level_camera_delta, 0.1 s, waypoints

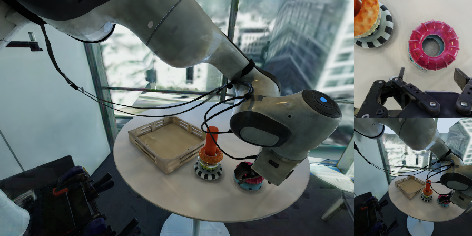R 249 434 386, -1 94 35, 100 0 2, 87. Camera 489, 0 47 88, 100 0 0

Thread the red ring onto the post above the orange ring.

R509518513499502500501
